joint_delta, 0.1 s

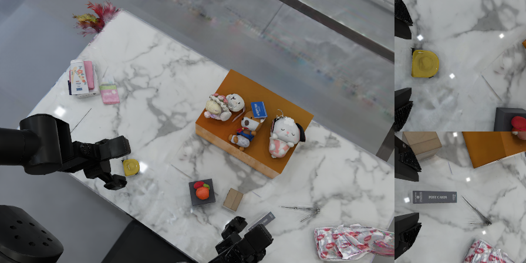R joints 13 -16 45 -110 -50 16 -72, 278 -66 82, 54 -18 -82, -33 -94 -1, 49. L joints -20 84 -75 -111 56 20 3, 228 361 58, 26 -22 -94, -64 -77 0, 72. Camera 185 57 1122, 24 16 -96, 55 -83 0

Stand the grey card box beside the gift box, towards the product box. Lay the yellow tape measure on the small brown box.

R477512489560499488535501 L497449497551470504486501
